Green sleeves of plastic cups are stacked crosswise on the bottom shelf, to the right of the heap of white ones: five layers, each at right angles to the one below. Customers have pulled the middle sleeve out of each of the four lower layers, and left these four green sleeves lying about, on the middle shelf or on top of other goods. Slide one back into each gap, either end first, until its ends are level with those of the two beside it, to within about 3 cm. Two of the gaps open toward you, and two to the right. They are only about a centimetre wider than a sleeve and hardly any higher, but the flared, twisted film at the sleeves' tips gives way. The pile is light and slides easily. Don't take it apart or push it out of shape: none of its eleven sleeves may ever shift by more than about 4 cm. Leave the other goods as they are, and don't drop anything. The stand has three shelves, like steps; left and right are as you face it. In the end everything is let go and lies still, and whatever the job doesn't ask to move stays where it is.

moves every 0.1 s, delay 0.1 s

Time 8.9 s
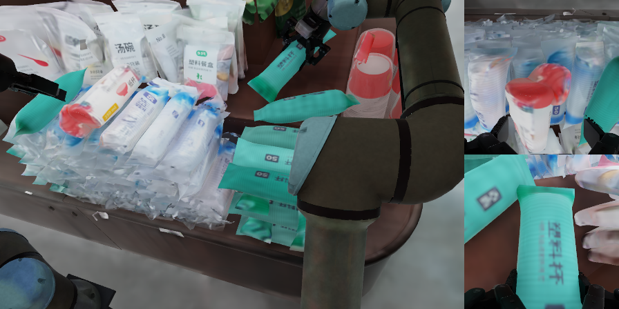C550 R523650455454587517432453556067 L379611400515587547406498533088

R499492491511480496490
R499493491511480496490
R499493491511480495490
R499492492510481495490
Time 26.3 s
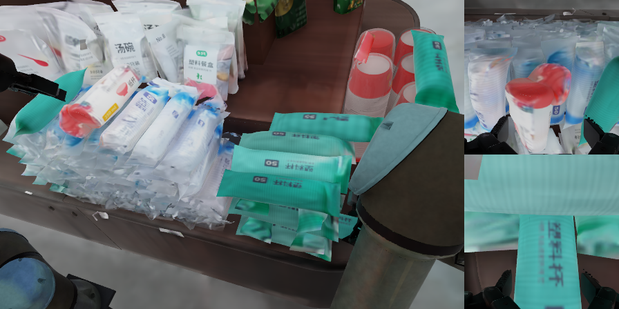C550 R552737362460590515536500593081 L379611400515587547406498533088

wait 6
R505500498
R511500496501500502500
R516500494501500503500
R516499494501500504500
R515500493501500504500
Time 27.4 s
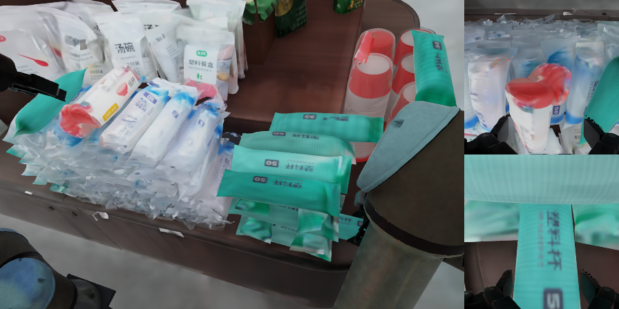C550 R556737361458589516536500593081 L379611400515587547406498533088

R515500494501500504500
R512500495
R512500495501500502500
R513500495502500503500
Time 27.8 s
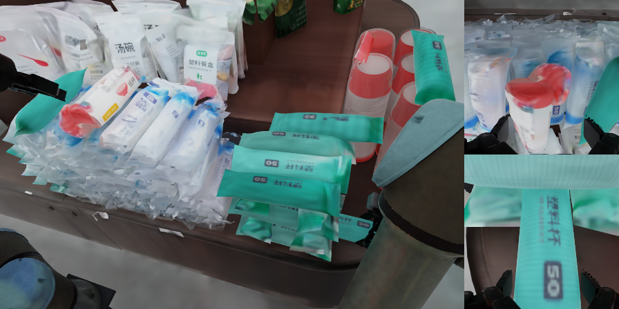C550 R561737359454587517536501593081 L379611400515587547406498533088

R516500494502500504500
R515500494501500504500
R516500494501500503500
R515500494501500503500
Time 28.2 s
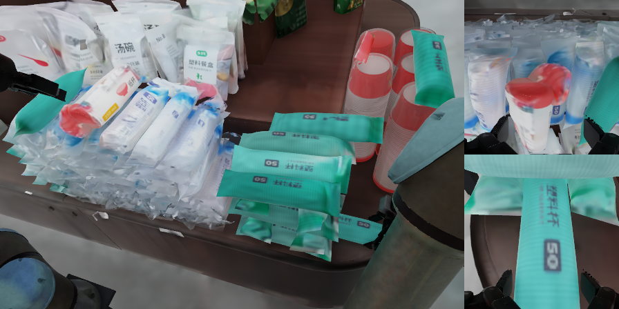C550 R567736357450585519536500593081 L379611400515587547406498533088

R512500495
R512500495501500503500
R513500495501500503500
R516500494502500504500
